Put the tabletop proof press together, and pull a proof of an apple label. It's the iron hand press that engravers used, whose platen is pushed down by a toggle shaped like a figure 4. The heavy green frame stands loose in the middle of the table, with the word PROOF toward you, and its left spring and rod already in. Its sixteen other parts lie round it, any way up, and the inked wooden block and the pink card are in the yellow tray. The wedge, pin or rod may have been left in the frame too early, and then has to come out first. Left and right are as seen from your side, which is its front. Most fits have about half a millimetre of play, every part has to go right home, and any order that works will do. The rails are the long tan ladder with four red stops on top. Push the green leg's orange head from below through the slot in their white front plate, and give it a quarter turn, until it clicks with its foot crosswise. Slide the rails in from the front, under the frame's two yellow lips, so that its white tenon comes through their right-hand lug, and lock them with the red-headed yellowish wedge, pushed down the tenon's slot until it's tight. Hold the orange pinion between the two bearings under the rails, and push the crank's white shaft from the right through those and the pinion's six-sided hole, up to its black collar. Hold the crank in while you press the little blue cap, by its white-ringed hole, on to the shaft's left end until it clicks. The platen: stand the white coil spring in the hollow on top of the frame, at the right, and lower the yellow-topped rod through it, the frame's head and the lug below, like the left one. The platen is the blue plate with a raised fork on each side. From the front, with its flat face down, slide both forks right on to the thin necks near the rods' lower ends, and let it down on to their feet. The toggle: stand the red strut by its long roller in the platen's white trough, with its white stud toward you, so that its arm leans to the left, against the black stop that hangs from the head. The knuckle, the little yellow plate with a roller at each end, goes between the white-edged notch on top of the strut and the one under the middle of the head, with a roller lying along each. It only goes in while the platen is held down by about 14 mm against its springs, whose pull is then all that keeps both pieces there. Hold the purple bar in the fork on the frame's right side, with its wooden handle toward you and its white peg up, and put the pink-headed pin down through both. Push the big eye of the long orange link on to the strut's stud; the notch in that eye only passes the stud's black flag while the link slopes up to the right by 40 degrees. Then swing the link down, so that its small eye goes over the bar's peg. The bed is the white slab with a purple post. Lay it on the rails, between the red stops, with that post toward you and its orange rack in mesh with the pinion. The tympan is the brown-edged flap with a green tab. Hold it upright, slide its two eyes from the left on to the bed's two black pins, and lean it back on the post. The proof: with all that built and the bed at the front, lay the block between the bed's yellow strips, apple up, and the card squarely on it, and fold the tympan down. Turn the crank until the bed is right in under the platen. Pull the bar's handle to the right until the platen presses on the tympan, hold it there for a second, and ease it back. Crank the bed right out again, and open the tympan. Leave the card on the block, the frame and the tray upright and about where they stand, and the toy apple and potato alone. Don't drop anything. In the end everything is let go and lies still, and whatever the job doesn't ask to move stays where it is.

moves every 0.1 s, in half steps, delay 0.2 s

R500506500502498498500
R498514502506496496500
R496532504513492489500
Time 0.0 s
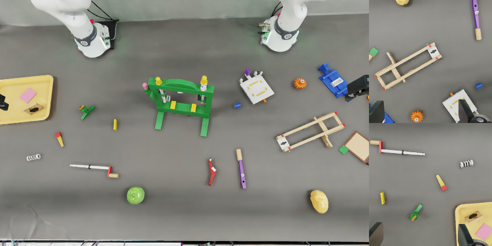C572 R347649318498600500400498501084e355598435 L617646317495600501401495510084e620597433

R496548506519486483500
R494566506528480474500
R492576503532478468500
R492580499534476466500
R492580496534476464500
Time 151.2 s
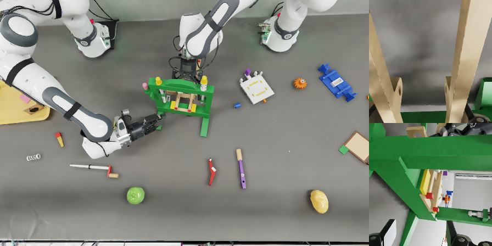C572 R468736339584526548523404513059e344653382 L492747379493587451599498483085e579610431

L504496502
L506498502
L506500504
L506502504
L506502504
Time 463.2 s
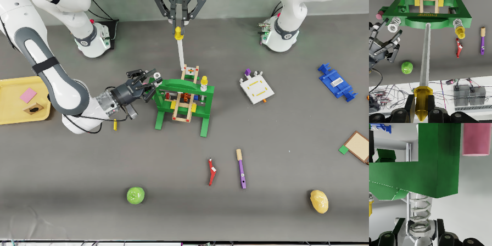C572 R468675362582502557443500582037e360611410 L490620358492586450599502488016e600597440

R502496498
R502496498
R502496498
R502496498
R502496498
R502496498
R502496498
R500496498
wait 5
R496500498 L498500500
R492500496 L496500500
R483500489 L484498499498502502490
R473500482 L472498500
R461500476 L452498501
R452500473 L434500502500504502490
R447498475 L424502503
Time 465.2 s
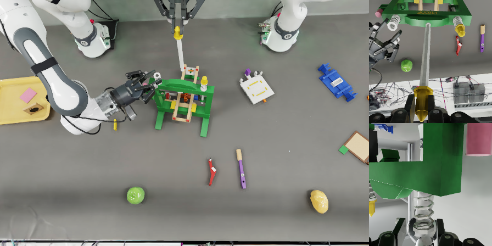C572 R467675360583503556444500583037e360611410 L489619358493585448599501487016e598598439

R449498477 L418504501506504502490
R459500483 L420506497506502502490
R469500490504494500500 L426506495506502502490
R478502495504494500500 L442506496508502503490
R484502497506494498500 L454508497508502503490
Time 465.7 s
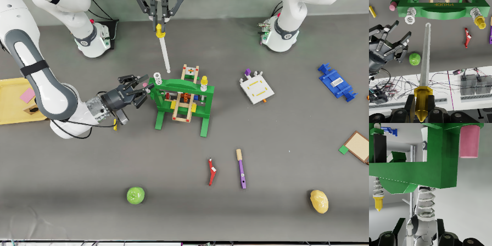C572 R460675356583504555445501583037e358611409 L476618359491582444599501485016e590603432

R486502499506494498500 L466506496508500503490
R486502499506496498500 L474506494
R486502499506496498500 L486506497
R486502499506496498500 L490512497
R488502497506496498500 L494516498
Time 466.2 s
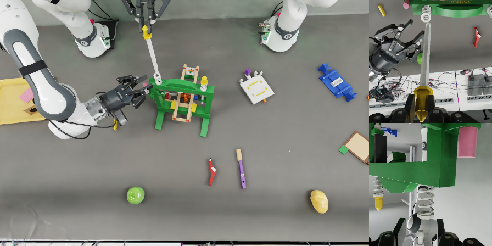C572 R460674355583505556444502583037e358612409 L467619359489582444599503484016e581609429

R492502496 L496516496
L498518498
L498520498
R504498502 L500518498
R504496504 L500518500
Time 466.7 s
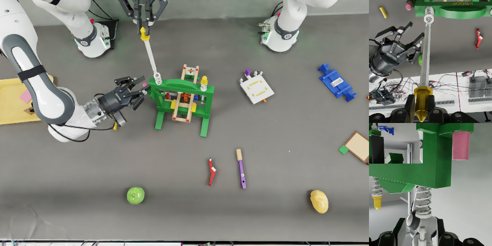C572 R457675355582502557443500582037e357613407 L466620359489583445599503484016e579610428

R502496504 L500516500
L500514500
L502512498
L502510498
L502508498
